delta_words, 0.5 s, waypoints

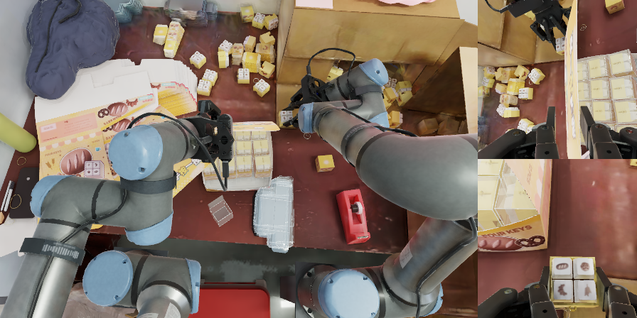R 165 896 491, -65 76 -2, -4 -1 100, 42. L -30 653 331, 40 75 52, 4 55 -83, 25. Camera 968, 1 93 36, 100 -1 0

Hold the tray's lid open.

R right 11 down 7 away 23 cw 22 close 40 L left 1 up 6 away 14 tipnear 4 open 1
